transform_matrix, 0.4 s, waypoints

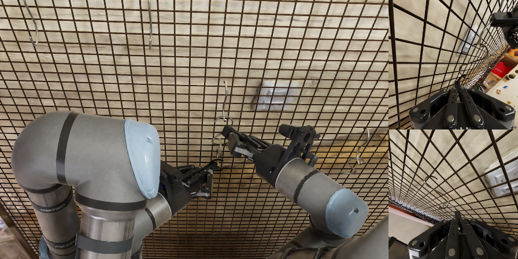R 469 -101 1282, 70 60 -37, 25 -70 -67, 4. L 456 -76 1121, 63 -72 -30, -59 -69 41, 4. Camera 9 10 2234, 44 -4 -90, -2 -100 3
right matrix: 0.665 0.249 0.705 0.469 -0.379 -0.701 0.605 -0.101 0.644 -0.669 -0.371 1.282; gripper: 0.004
left matrix: 0.507 -0.590 0.628 0.456 0.081 -0.693 -0.716 -0.076 0.858 0.414 -0.304 1.121; gripper: 0.004

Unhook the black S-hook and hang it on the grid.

right matrix: 0.664 0.249 0.705 0.469 -0.379 -0.700 0.605 -0.101 0.644 -0.669 -0.371 1.282; gripper: 0.000
left matrix: 0.507 -0.589 0.629 0.450 0.026 -0.719 -0.694 -0.053 0.861 0.368 -0.350 1.139; gripper: 0.000
